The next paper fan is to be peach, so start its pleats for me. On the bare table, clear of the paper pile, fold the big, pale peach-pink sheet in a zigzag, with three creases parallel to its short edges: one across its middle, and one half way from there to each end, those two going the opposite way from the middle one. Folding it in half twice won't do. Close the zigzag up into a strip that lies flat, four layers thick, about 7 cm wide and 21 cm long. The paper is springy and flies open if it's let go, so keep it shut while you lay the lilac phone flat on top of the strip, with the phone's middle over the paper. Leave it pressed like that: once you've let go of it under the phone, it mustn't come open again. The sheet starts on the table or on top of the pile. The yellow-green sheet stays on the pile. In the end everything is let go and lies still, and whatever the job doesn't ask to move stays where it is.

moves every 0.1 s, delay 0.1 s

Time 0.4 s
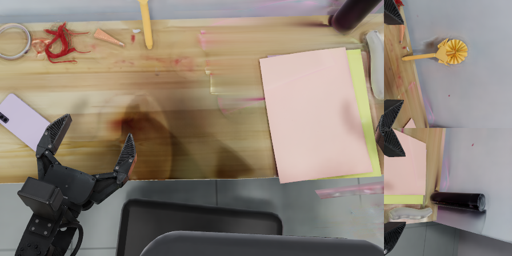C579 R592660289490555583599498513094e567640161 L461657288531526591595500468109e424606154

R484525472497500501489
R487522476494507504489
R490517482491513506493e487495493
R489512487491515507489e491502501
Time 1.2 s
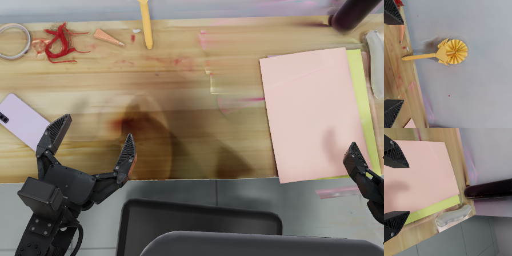C579 R582675273504570571598513483066e558633152 L461657288531526591595500468109e424606154

R498509492492514505492
R499511491491515505488
R498510492492515506491
R497511493492514507488e504507509
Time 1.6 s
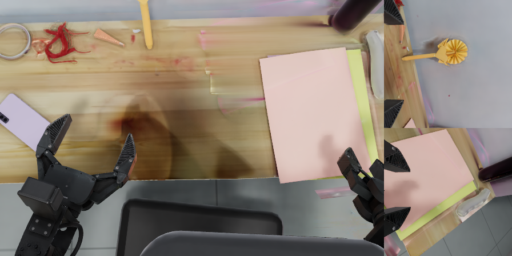C579 R580679268512579560590517460054e559637157 L461657288531526591595500468109e424606154

R494512494492514507492e503506508
R494512494492514507489
R492511494492514507492
R493510496492515507488e502506510
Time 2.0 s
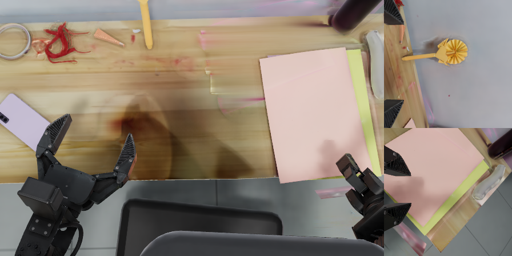C579 R579684265516587547577519439042e559640161 L461657288531526591595500468109e424606154

R492510496492514508491e504506510
R493511496491514507488
R495510497492514507492
R493509499493514508492e605477503
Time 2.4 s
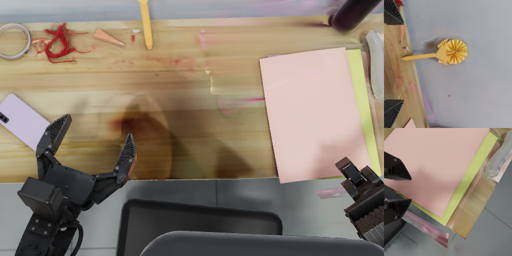C579 R577688262515594532558517421030e563642165 L461657288531526591595500468109e424606154

R496511494490513506495e649456524
R495515489487514506500e646446552
R498517486486516506500e618449566
R504515485488513503500e580459554
